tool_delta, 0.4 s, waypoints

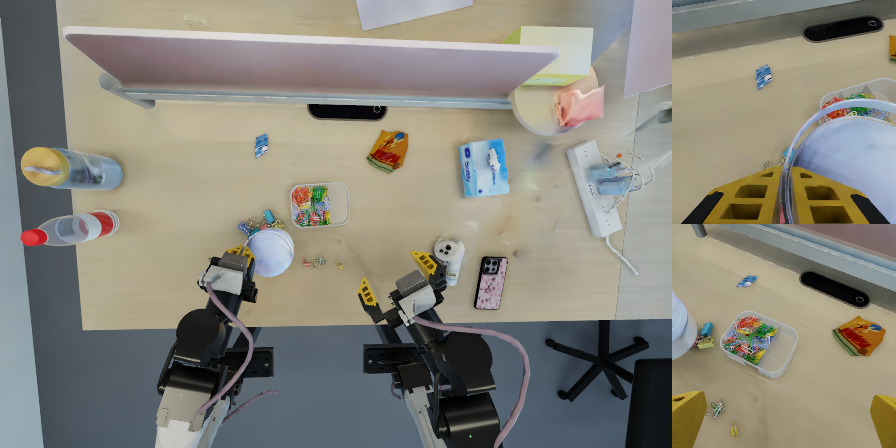R 131 500 -135, -39 58 72, 87 -1 49, 94. L -153 570 -111, 19 58 79, 97 2 -24, 3. Camera 762, 6 99 -10, 100 -6 0

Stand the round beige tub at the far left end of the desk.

R489498505502496501501 L477455478507499496497
